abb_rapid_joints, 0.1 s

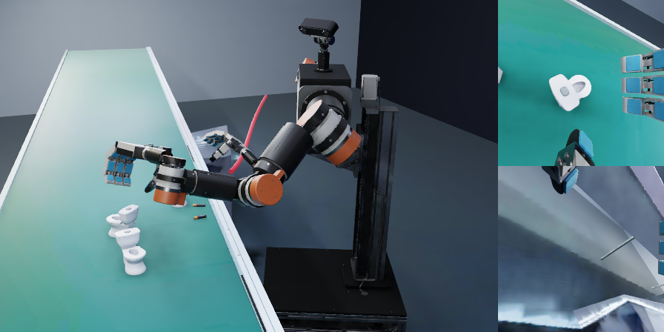R joints 113 -86 21 36 -66 -105 -12, 560 -495 -80, 69 15 -71, -16 99 4, 141, tips -102 -34 149, -164 -200 127, -135 -219 125, -105 -237 123. L joints -132 -51 -96 58 -101 -77 -91, 670 494 151, 21 22 -95, 93 -35 12, 68, tips -101 58 140, -115 140 143, -86 154 141, -57 166 137. Torso joints 455. Base. Head 46 40. Camera 198 2168 840, 6 -94 -34, -100 -7 0
T_ROB_R: MoveAbsJ [113.2,-86.1,21.5,35.9,-65.7,-104.7,-12.4], vmax, fine, tool0;
T_ROB_R: g_MoveTo 141.5;
T_ROB_R: Set_thumb [-101.6,-33.9,149.4];
T_ROB_R: Set_index [-163.7,-200.2,126.9];
T_ROB_R: Set_middle [-134.7,-218.8,124.8];
T_ROB_R: Set_ring [-105.3,-236.8,122.8];
T_ROB_L: MoveAbsJ [-132.4,-50.9,-96.4,58.3,-101.2,-77.0,-91.4], vmax, fine, tool0;
T_ROB_L: g_MoveTo 67.9;
T_ROB_L: Set_thumb [-101.3,57.5,140.0];
T_ROB_L: Set_index [-114.9,140.3,143.1];
T_ROB_L: Set_middle [-86.1,154.1,141.2];
T_ROB_L: Set_ring [-56.8,166.5,137.0];
Set_torso [454.9];
Set_base [0.0,0.0,0.0];
Set_head [45.6,39.9];

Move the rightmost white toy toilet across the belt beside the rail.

T_ROB_R: Set_thumb [-101.6,-33.8,149.5];
T_ROB_L: MoveAbsJ [-131.4,-53.3,-94.7,63.8,-101.1,-77.3,-92.4], vmax, fine, tool0;
T_ROB_L: g_MoveTo 72.2;
T_ROB_L: Set_thumb [-101.1,57.8,139.8];
T_ROB_L: Set_index [-114.7,140.1,143.1];
T_ROB_L: Set_middle [-85.9,153.8,141.1];
T_ROB_L: Set_ring [-56.6,166.2,136.9];
